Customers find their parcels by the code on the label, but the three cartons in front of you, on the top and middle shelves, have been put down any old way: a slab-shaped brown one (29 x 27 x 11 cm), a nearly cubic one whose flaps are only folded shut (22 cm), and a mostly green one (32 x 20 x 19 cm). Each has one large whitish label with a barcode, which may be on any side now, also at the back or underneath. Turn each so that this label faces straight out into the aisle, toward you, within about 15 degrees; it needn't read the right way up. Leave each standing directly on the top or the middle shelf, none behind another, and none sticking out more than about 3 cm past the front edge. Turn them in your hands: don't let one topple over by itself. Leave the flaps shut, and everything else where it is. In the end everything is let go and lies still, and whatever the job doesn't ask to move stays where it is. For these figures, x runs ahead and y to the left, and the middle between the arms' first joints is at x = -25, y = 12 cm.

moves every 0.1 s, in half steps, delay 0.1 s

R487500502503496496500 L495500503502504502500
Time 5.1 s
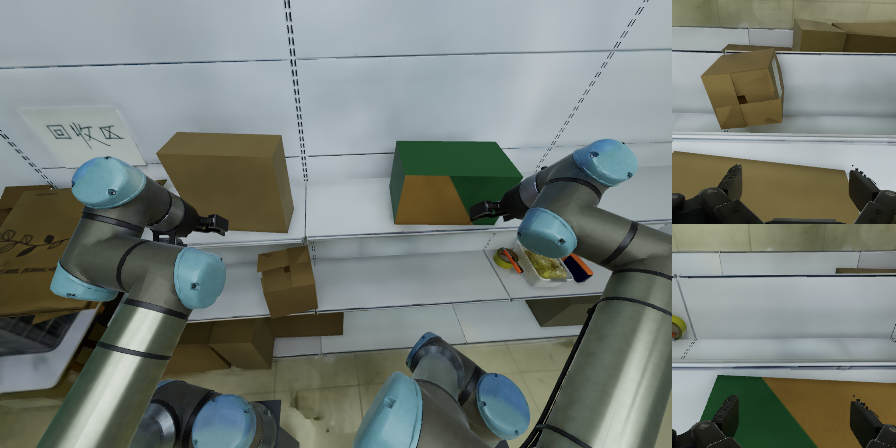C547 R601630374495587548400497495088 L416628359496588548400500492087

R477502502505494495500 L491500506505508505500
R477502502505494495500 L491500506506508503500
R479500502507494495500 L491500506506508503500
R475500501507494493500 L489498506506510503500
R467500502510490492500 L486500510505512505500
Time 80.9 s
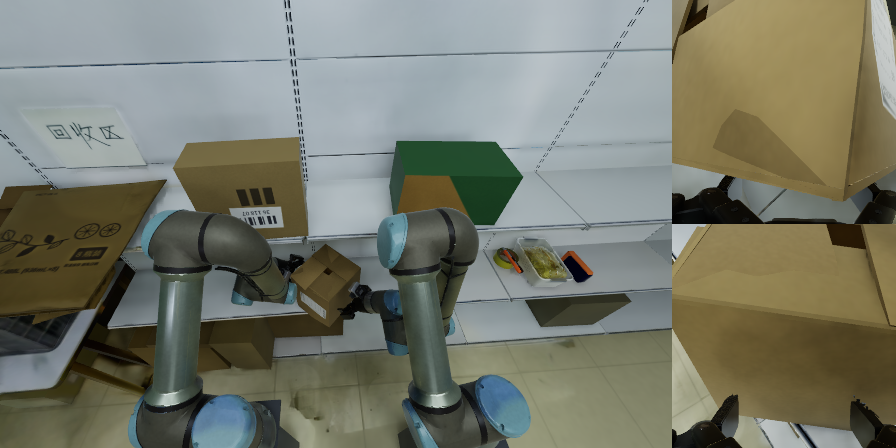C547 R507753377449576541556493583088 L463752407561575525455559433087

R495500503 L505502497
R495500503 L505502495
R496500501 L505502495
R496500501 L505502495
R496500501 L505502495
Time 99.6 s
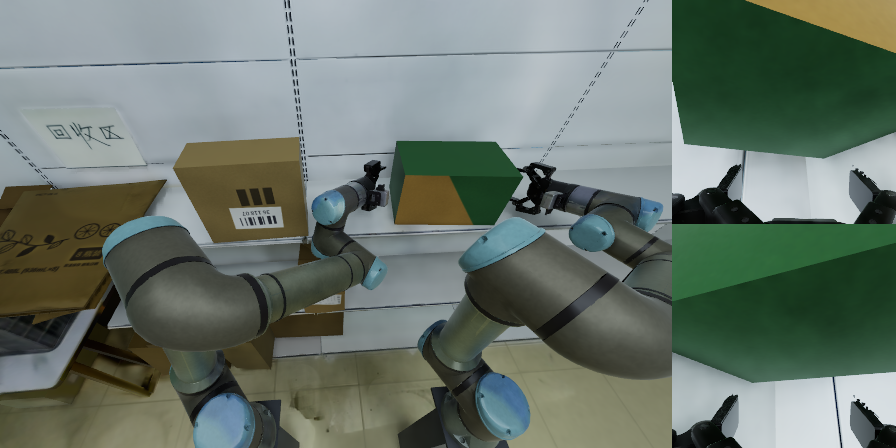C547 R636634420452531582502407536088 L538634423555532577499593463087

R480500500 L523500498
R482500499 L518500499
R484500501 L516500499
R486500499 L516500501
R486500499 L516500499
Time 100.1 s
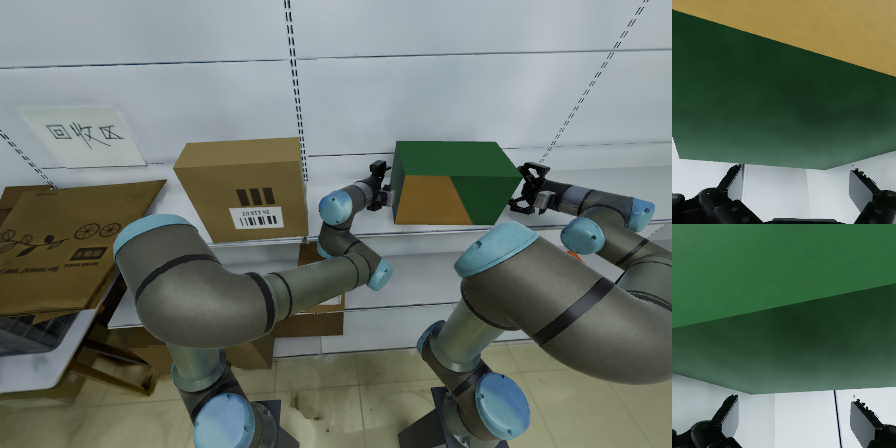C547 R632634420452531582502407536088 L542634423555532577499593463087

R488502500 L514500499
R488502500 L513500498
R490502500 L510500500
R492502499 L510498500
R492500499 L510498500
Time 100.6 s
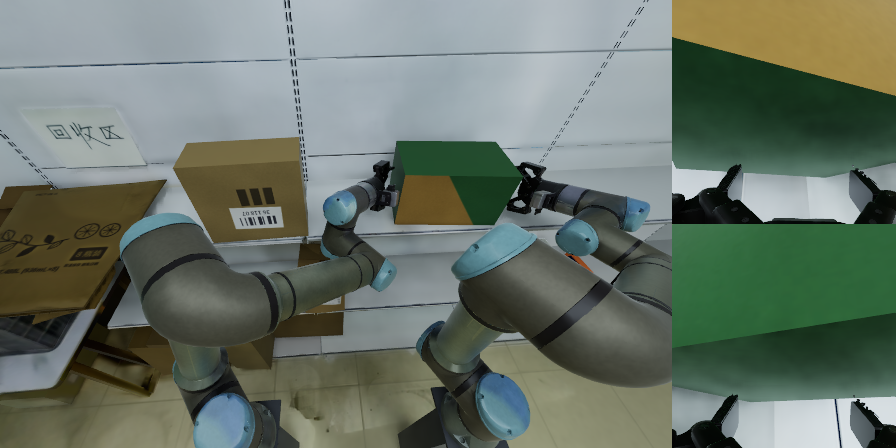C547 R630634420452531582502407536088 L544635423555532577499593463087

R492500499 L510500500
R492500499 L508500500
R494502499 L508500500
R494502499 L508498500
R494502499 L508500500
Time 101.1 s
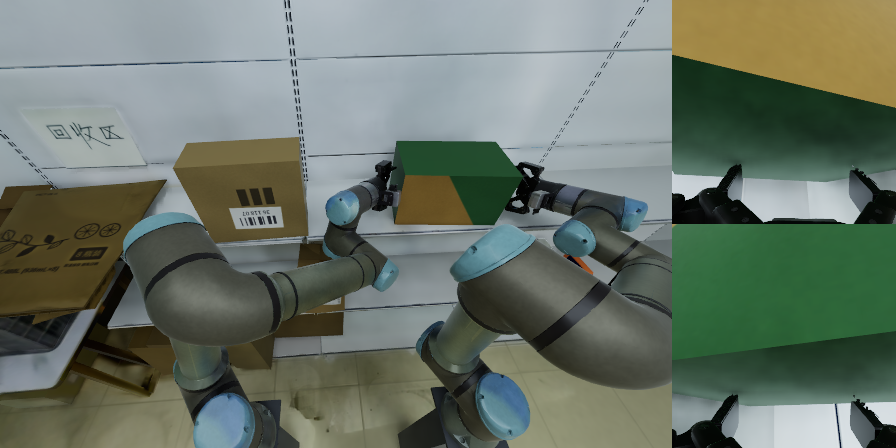C547 R628634420452531582502407536088 L546635423555532577499593463087

R494500499 L506500499
R494500499 L508500500
R492500499 L508498500
R492502499 L508498500
R492502499 L509500498
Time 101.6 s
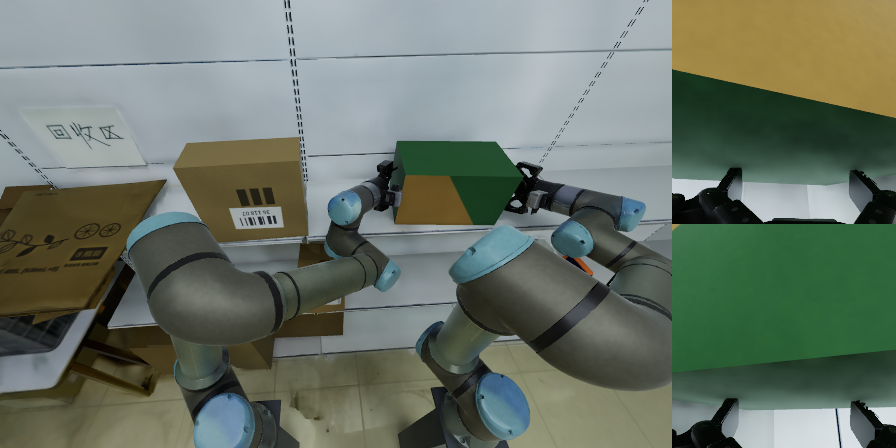C547 R627634420452531582502407536088 L547635423555532577499593463087

R494502501 L509500498
R494502499 L509500498
R496500499 L506498499
L504498499
L504500499
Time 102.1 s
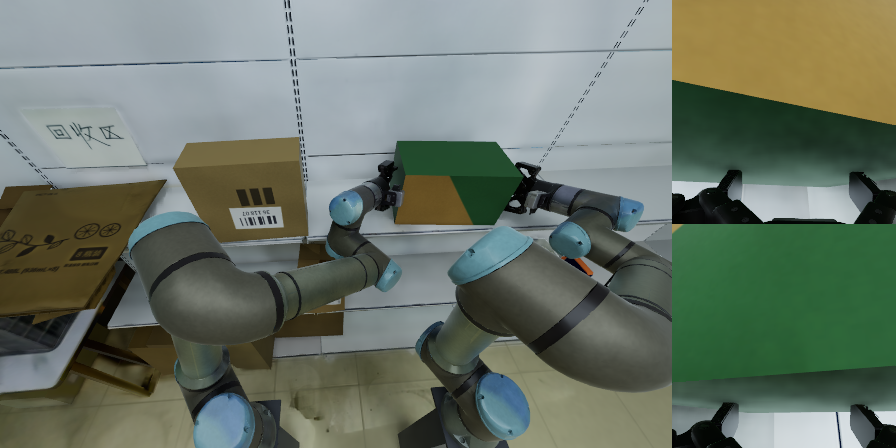C547 R626634420452531582502407536088 L547635423555532577499593463087

L505500497
L505500497
L505500497
L505500497
L505500497
R498498500 L505496497
R496494499 L507492497
R496484499 L507482497
R496474499 L507472497
R496466499488498500500 L505464493488500500500
R496462499478498500500 L506462491476498499500
R497462495465496500500 L507460487465498500500
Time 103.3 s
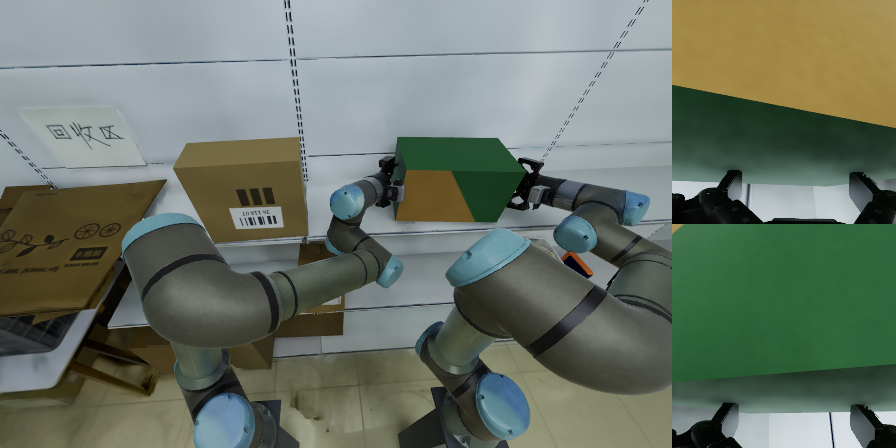C547 R627629420452537580502410543088 L547629423554537576499590456087

R497466493463498501500 L507464485463500501500
R498472489461498501500 L508468481461500501500
R498478489461498501500 L508474479461500501500
R498482489463496501500 L508480479462498499500
R498486489463496501500 L508482479464498499500
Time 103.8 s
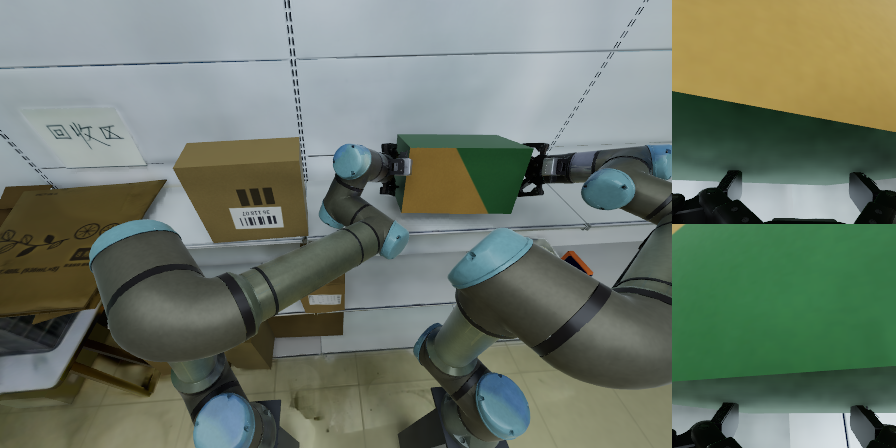C547 R627622418451558565501426567088 L548623420552559562499573432087

R497494493477498502500 L507486485478500498500
R496498497490500500500 L506492491492502499500
R494502499 L505498497
R494500499 L505498497
R494500499 L505496497
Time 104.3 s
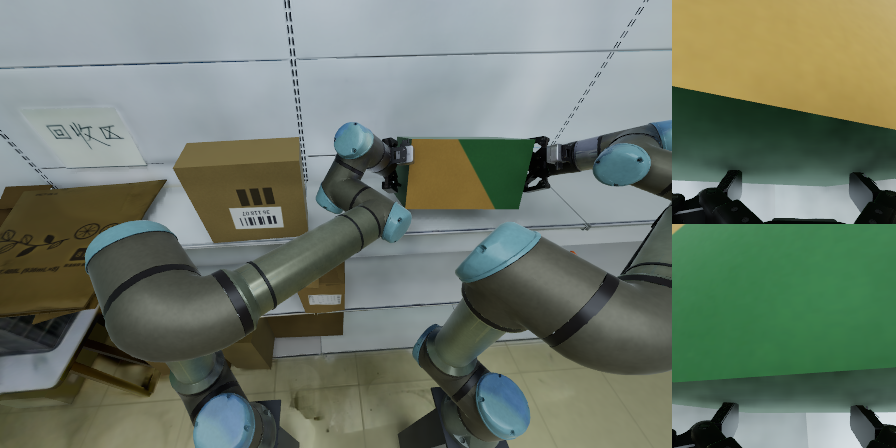C547 R627622417450564559501433574088 L548622418552564556499566425087

R494500499 L505496497
R494500499 L505496497
R494500499 L505496497
R495496495487498502500 L506494491488500500500
R496494491475498501500 L507492485476498499500
R498494489467498500500 L507490483466498498500
R498498489467498500500 L507494483468498498500
R498498491469496500500 L507494483468500498500
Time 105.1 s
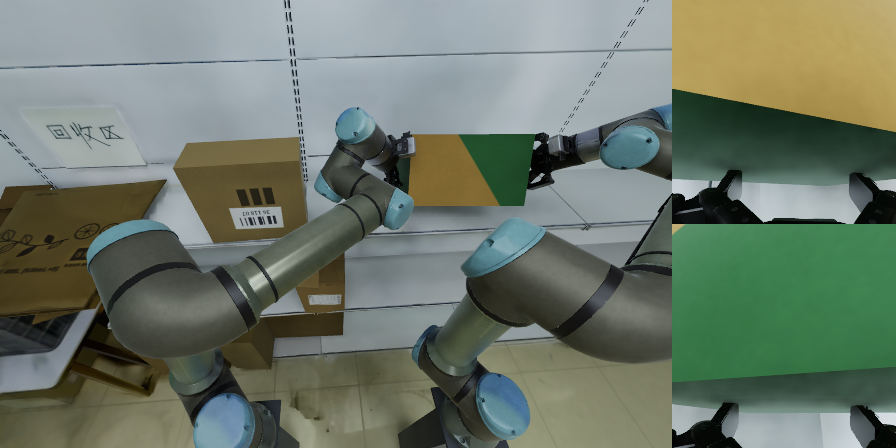C547 R628620416450573547500446584088 L548621416552573545501553415087

R498500491467496502500 L507496483470500498500
R498502491469498500500 L507498485470500498500
R498502491469498500500 L507500487470498498500
R498504491469498500500 L507500487469498500500
R497506493469498500500 L507502487470498498500
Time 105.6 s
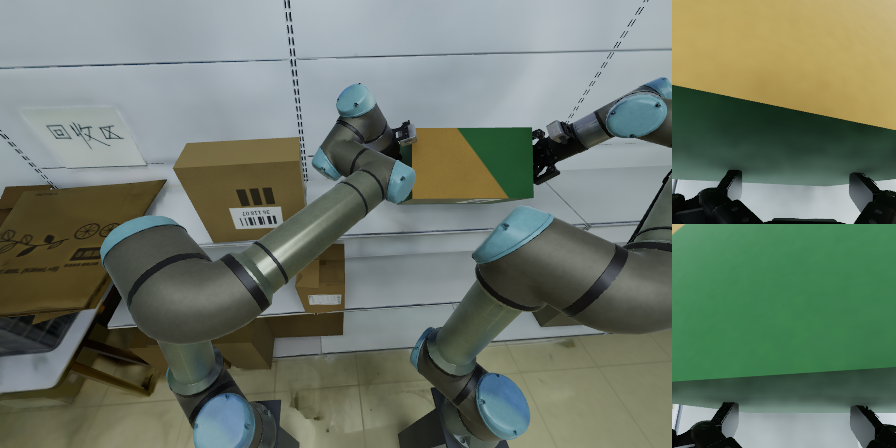C547 R628620414449582527498467594088 L549621413551581527502531405087

R495508493469498500500 L507504487472498499500
R495508493469498500500 L507506487470498498500
R497510493469498500500 L506506489470498498500
R497512493469498500500 L508506489470500498500
R497514495469498500500 L508510491472498499500
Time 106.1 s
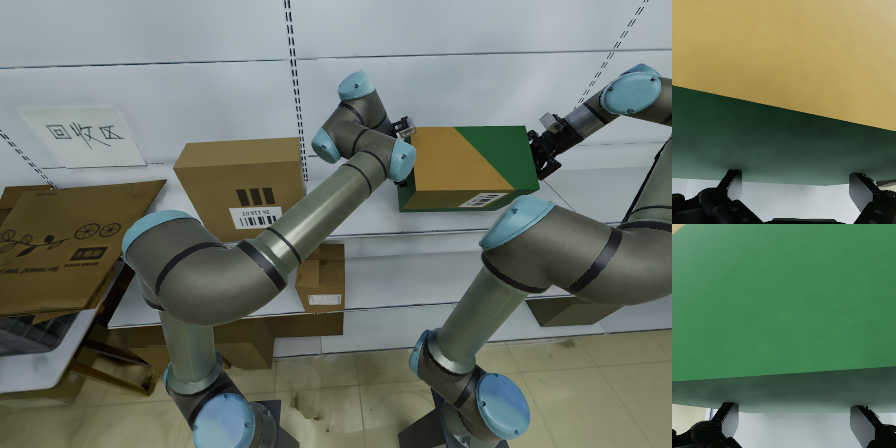C547 R629623413450586507497490599088 L549623410551585508504508400087

R497514495469496500500 L506510491470498498500
R495516495467496500500 L506514491470498496500
R495518495468496498500 L506516491470498496500
R496520497470498498500 L507520493472498499500
R496522497472498499500 L507520495472498499500
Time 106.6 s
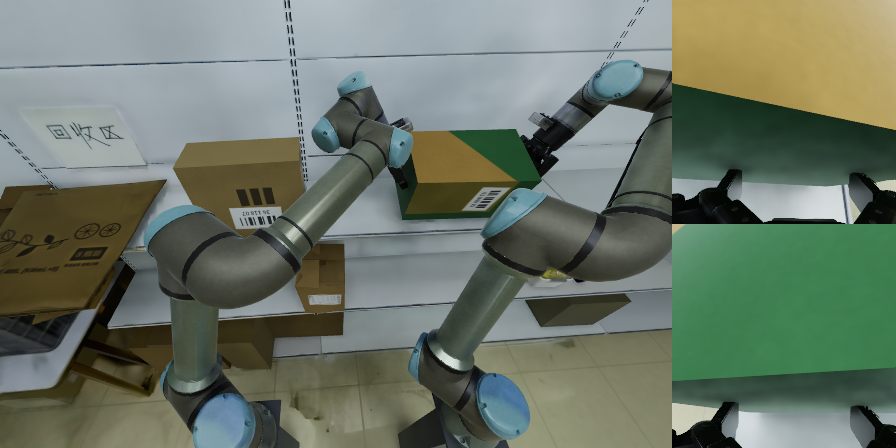C547 R629626413451586485495514599088 L550627409552585489505484401087

R496516499480498500500 L507514497480500498500
R494514499482498501500 L505514497482500499500
R494514499484498501500 L505512497486500499500
R494516499482500501500 L505514497484498499500
R494514499486500499500 L505512497486498497500
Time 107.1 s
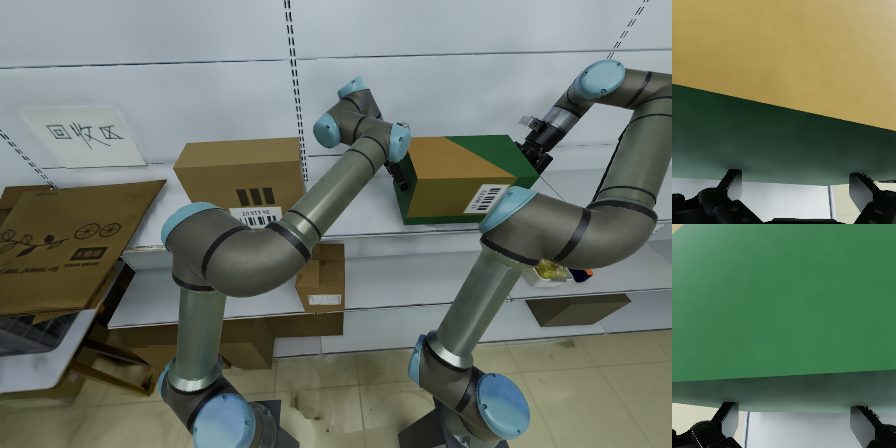C547 R630630413452583472494528596088 L550631408553582477506470405087

R494510499490500500500 L504508499488500498500
R494508497492498500500 L504508499494500499500
R494508497494498501500 L506508499
R494508497 L504510499498500500500
R494508499 L504506499
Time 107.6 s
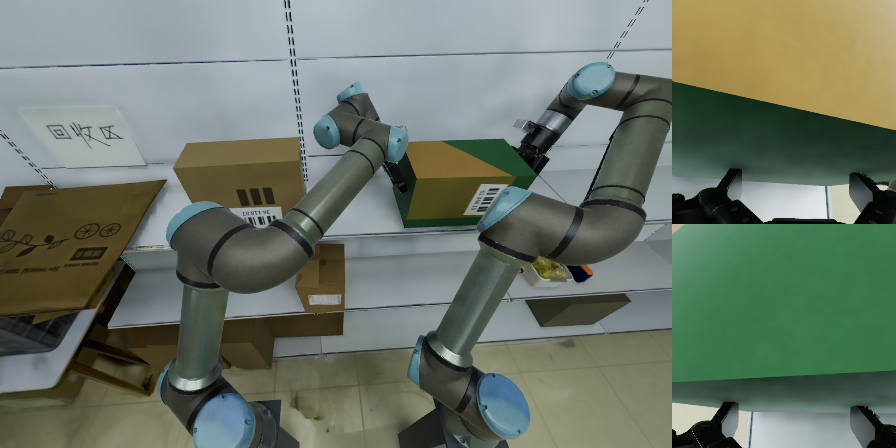C547 R630633413452582468494534594088 L550633408553580474506465406087

R494506499498500502500 L505506497
R494504499 L504506499498500500500
R494504497 L504506499
R494506497496500501500 L504504499
R494504497 L504506499498500500500
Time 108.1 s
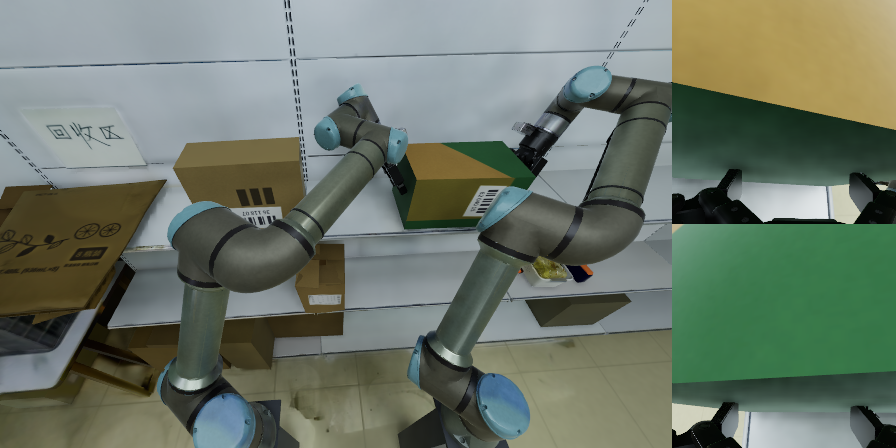C547 R630635413452581467494535594088 L550635408553580472506464407087

R494502497 L504504499
R494504497 L504504499496500497500
R494504499 L504504499
R494502499 L504504499
R494502499 L504504499
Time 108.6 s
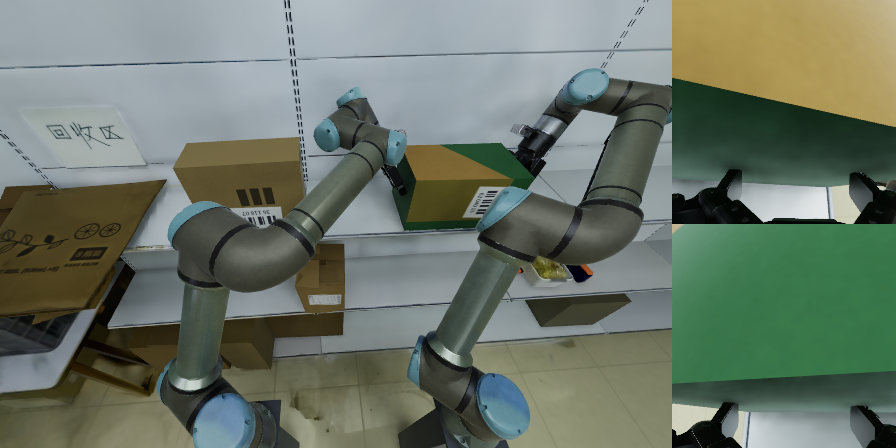C547 R630636413452581466494536593088 L550636408554579471506462408087

R494502497 L504504499
R494502497 L504504499
R494502497 L504504499
R494502497 L504504499
R494500497 L504502499
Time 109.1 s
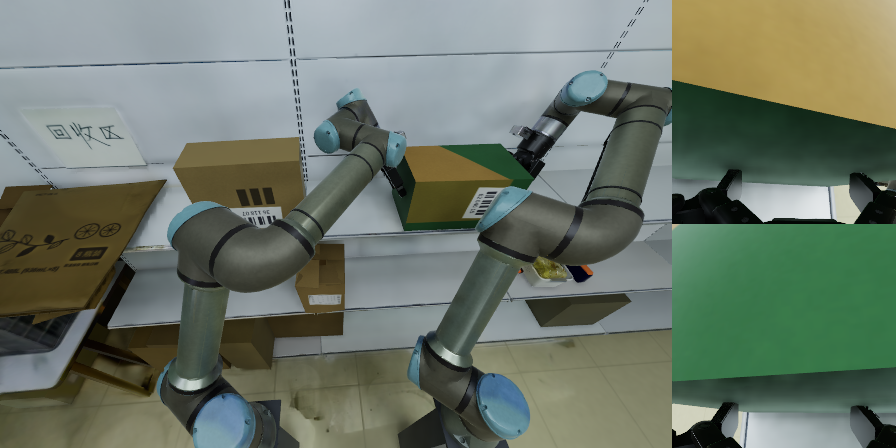C547 R630637413452581466494536593088 L550637408554579471506462408087

R494498497 L504502499
R494498499 L504502499
R494498499 L504502499
R494498499 L504500499
R494498497 L504500499
R494498497 L504500499
R494498497 L504500499
R506498499 L492500499
R518498499 L480502496
R522500500 L478502496
